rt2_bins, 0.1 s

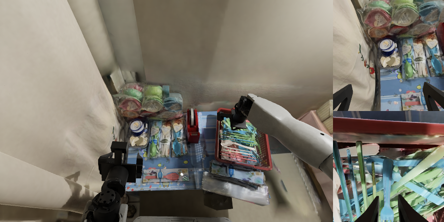R 594 -282 97, 0 0 -100, 99 -17 0, 23. L 353 218 329, 81 5 -58, -2 -99 -12, 88. Base. Camera 158 60 889, 56 2 -83, 1 -100 -2

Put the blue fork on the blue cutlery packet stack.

0 128 128 126 129 127 128 187 128 128 128 128 128 128 6 128 128 128
